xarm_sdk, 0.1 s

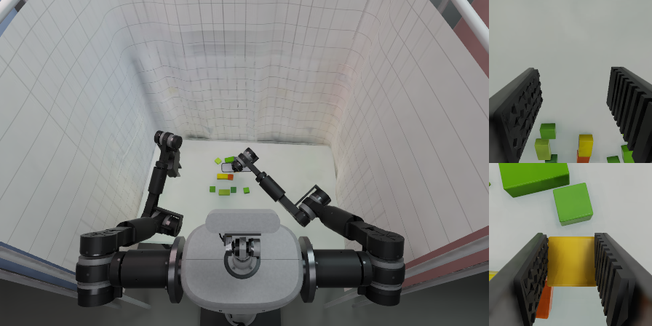R 604 25 49, 48 3 -88, 3 -100 -1, 27. L 548 313 116, 1 -9 -100, 100 0 1, 41. Camera -172 7 1357, 53 -2 -85, 0 -100 2
right.set_servo_cartesian([604.3, 24.6, 49.1, -179.1, -28.8, 1.3])
right.set_gripper_position(288)
left.set_servo_cartesian([548.2, 313.3, 115.8, 179.3, 5.1, 89.9])
left.set_gripper_position(431)

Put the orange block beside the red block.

right.set_servo_cartesian([608.9, 30.9, 53.1, -180.3, -29.8, 0.3])
right.set_gripper_position(173)
left.set_servo_cartesian([548.3, 313.2, 115.9, 179.4, 5.1, 89.9])
left.set_gripper_position(435)
